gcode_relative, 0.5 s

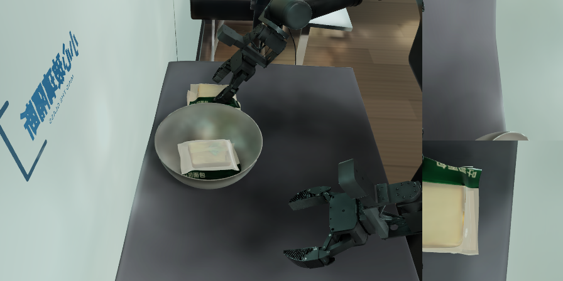R 443 -309 93, 62 6 -78, 10 -100 1, 95. L 267 232 198, 80 -11 -59, -14 -99 -1, 105. Camera 383 639 875, 5 -69 -73, -100 -8 1

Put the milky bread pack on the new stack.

T1 G91 G1 X-8.1 Y49.4 Z77.4 A-0.4 B0.6 C0.8 S95.3
